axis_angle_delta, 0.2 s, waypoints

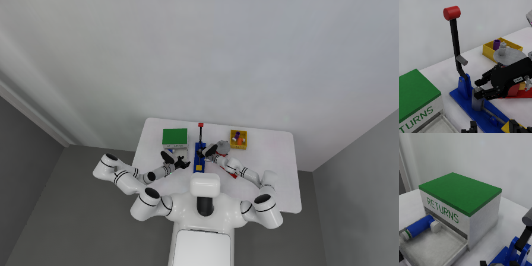R 448 48 90, 57 56 -60, 71 -70 1, 35. L 336 135 166, 59 -48 -64, -62 -78 1, 49. Camera -170 18 1379, 51 3 -86, 6 -100 0

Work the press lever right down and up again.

right position: 0.2 0.1 0.3; rotation: 0.88 -0.47 -0.06 0.4; gripper: 3.6
left position: 1.5 -1.2 1.1; rotation: 0.02 0.43 0.90 2.7; gripper: 5.0
